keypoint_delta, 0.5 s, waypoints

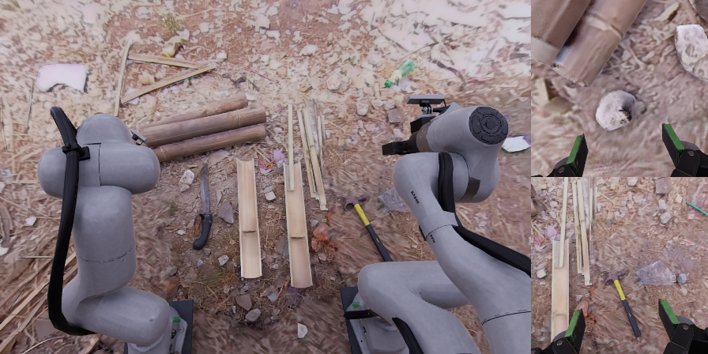R 370 732 532, -2 88 48, 100 -2 8, 88. L -522 1094 706, 15 96 23, 84 0 -55, 88. Camera 1194, -1 85 52, 100 1 0

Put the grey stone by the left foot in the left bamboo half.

L495519515499500496502500501
